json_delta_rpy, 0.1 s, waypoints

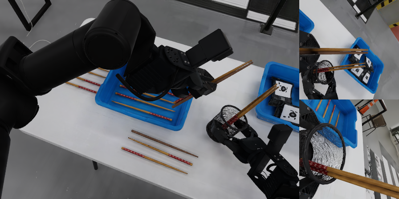R 515 -55 94, 64 66 -41, 55 -75 -36, 86. L 501 33 292, 54 -44 -72, -73 -67 -14, 14. Camera 136 43 835, 42 18 -89, 40 -92 0

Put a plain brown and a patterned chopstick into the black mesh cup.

{"right": {"position": {"x": 0.2, "y": -0.5, "z": 0.1}, "rotation": {"roll": -0.3, "pitch": -0.7, "yaw": -0.2}, "grip": 0.42}, "left": {"position": {"x": 9.6, "y": -72.2, "z": 10.0}, "rotation": {"roll": -4.6, "pitch": -2.3, "yaw": 3.6}, "grip": 0.00}}
